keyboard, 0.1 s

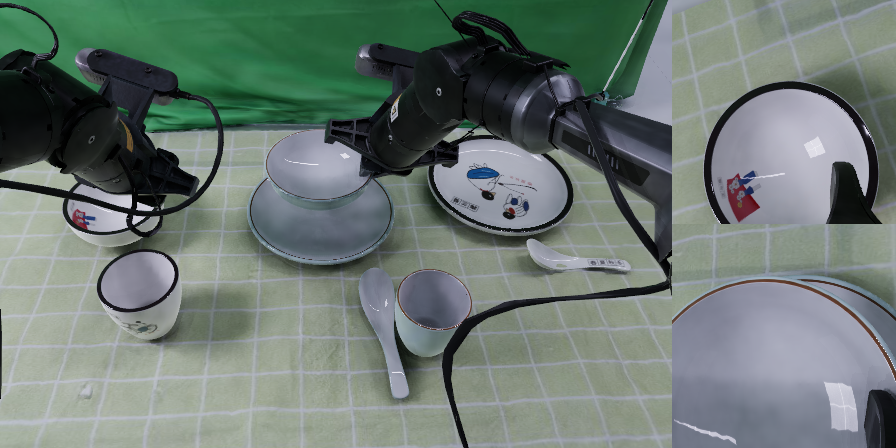R 54 422 499, -25 84 48, 97 25 5, 4. L -189 400 441, -4 81 59, 95 21 -22, 35. Camera 508, 2 72 69, 100 -3 0

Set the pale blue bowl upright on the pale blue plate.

R> f7 x4 L> f8 w3 x1
